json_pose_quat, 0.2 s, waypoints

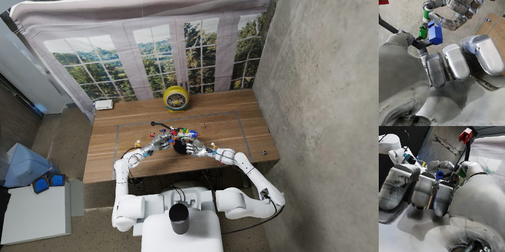R 414 -30 360, 24 71 67, -4 -68 73, 13, tips -33 -154 235, -33 -176 236, -11 -149 138, 8 -150 135, 27 -154 126. L 449 38 359, -7 -82 56, 47 -53 -71, 6, tips -48 159 228, -48 174 229, -27 152 133, -6 155 129, 17 164 122. Camera -182 -35 1406, 55 -3 -84, -7 -100 -1
{"right": {"position": [0.414, -0.030, 0.360], "rotation": [0.066, 0.101, 0.395, 0.911], "gripper": 0.013, "thumb": [-0.033, -0.154, 0.235], "index": [-0.033, -0.176, 0.236], "middle": [-0.011, -0.149, 0.138], "ring": [0.008, -0.150, 0.135], "little": [0.027, -0.154, 0.126]}, "left": {"position": [0.449, 0.038, 0.359], "rotation": [0.197, 0.142, 0.445, -0.862], "gripper": 0.006, "thumb": [-0.048, 0.159, 0.228], "index": [-0.048, 0.174, 0.229], "middle": [-0.027, 0.152, 0.133], "ring": [-0.006, 0.155, 0.129], "little": [0.017, 0.164, 0.122]}}

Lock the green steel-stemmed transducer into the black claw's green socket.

{"right": {"position": [0.418, -0.031, 0.363], "rotation": [0.068, 0.099, 0.396, 0.910], "gripper": 0.000}, "left": {"gripper": 0.000, "thumb": [-0.048, 0.158, 0.229]}}
